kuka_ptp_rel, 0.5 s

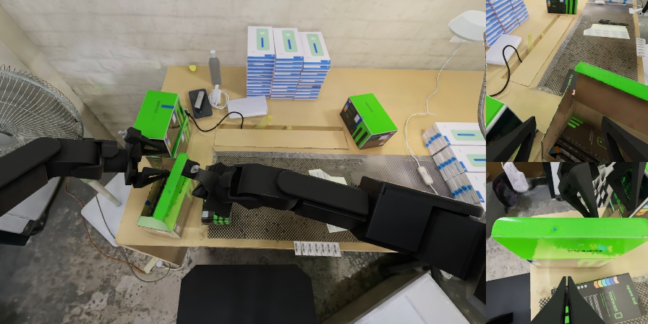R joints -31 17 75 -99 -34 6 41, 404 127 171, 15 75 -64, 98 -19 0, 2. L joints 24 -51 -46 79 32 -50 0, 496 222 157, 25 -81 -53, -95 -30 0, 70. Torso joints 11. Base. Camera 217 23 647, 50 -1 -87, 0 -100 1

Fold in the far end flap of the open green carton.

R: GRIP(2.3)
L: PTP_REL {A1 0.00, A2 -0.61, A3 0.44, A4 -0.11, A5 0.08, A6 0.00, A7 -0.06}
